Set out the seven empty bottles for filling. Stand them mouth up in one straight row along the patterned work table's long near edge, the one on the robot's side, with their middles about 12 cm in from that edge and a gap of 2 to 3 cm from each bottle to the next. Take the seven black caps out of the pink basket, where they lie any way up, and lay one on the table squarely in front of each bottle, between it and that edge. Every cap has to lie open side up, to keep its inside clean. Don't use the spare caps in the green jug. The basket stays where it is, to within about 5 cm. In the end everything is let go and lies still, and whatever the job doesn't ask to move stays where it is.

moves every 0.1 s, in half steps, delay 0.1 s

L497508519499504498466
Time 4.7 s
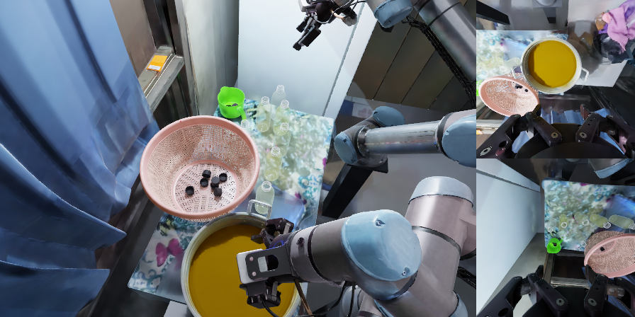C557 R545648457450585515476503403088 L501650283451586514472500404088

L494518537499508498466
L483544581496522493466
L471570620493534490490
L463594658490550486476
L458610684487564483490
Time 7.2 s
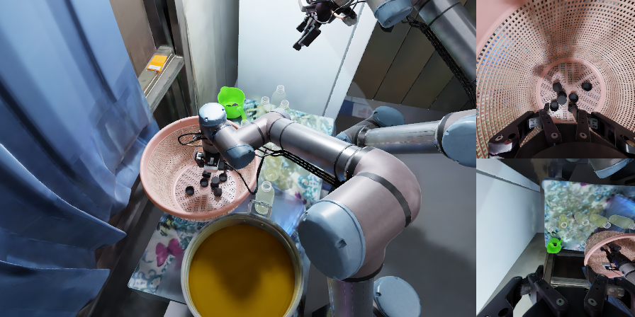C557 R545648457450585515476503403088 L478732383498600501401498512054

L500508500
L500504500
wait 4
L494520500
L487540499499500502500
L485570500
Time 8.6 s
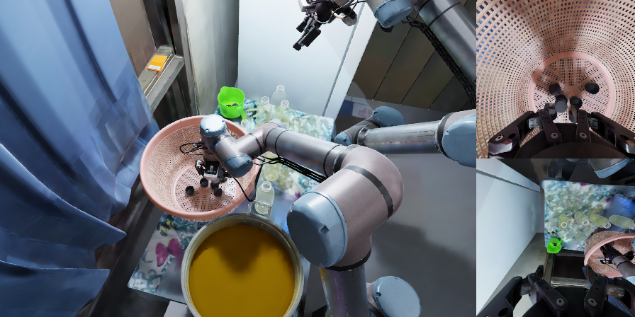C557 R545648457450585515476503403088 L476746383496600500401496513054

L497518497500500500460
L499508498500500500460
L499502498500500500460
hold
L499500498500500500460
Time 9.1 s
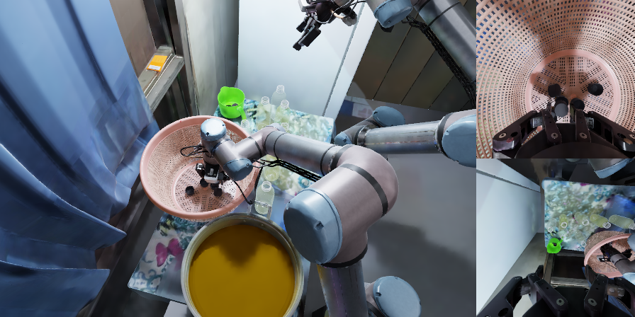C557 R545648457450585515476503403088 L476748383496600500401496513032

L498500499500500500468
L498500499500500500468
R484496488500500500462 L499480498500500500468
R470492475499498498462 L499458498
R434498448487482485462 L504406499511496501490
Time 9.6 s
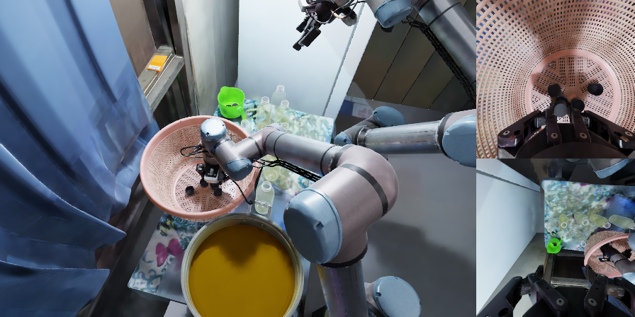C557 R544648456450586515477503403088 L476748382496600500401497513032

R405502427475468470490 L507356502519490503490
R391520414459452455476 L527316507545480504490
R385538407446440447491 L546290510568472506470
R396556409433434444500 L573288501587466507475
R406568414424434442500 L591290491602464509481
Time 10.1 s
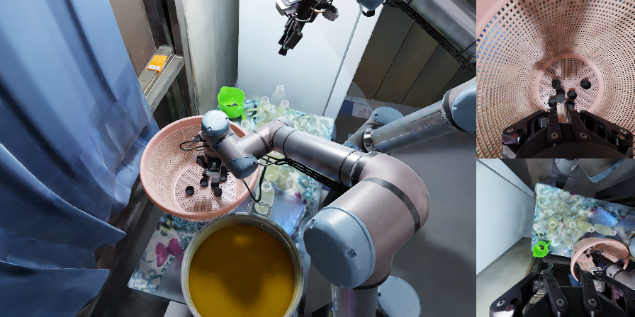C557 R530650445467594489497487401050 L480725384493598519400493503014

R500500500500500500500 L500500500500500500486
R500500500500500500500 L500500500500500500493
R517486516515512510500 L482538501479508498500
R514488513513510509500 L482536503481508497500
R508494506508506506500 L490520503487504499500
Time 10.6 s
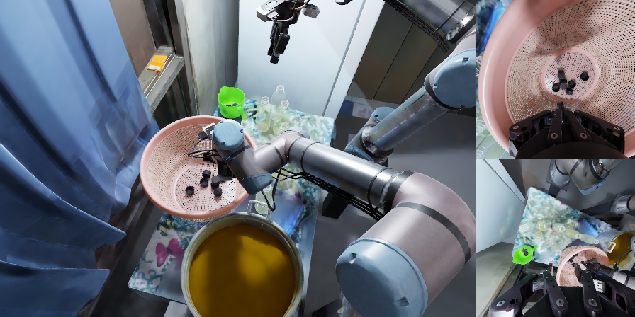C557 R526653442476594478504478402050 L483717383491594531400491497000

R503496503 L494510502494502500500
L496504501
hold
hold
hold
